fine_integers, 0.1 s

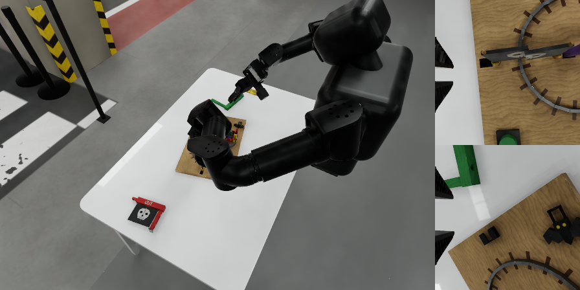R 525 -243 119, 45 13 -89, 21 95 24, 33. L 436 194 129, 0 -2 -100, -99 -16 0, 13. Camera 49 745 1082, 31 -55 -78, -87 -50 0
52451,-24343,11945,3679,26620,2664,3265,43643,19437,12909,23868,-20221,173,1314

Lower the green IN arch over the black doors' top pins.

54350,-26196,9941,3107,26643,1271,3184,43645,19430,12911,23891,-20207,181,1232
